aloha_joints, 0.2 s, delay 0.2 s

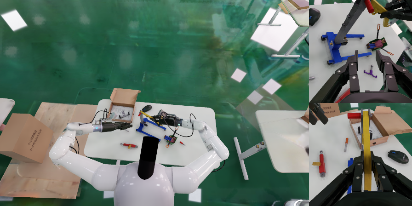R joints 93 -41 -59 81 -66 -50 35, 495 -14 263, 35 79 -51, 91 -41 -1, 12. L joints -101 23 88 -60 21 67 -25, 431 158 258, 33 -81 -48, -62 -57 54, 36. Camera -116 -36 1495, 52 0 -85, 3 -100 1
[-1.763, 0.406, 1.532, -1.051, 0.365, 1.169, -0.431, 0.37, 1.620, -0.721, -1.024, 1.421, -1.158, -0.873, 0.603, 0.13]

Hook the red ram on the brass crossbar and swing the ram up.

[-1.876, 0.410, 1.570, -1.196, 0.715, 1.146, -0.211, 0.38, 1.620, -0.721, -1.024, 1.421, -1.158, -0.873, 0.603, 0.00]
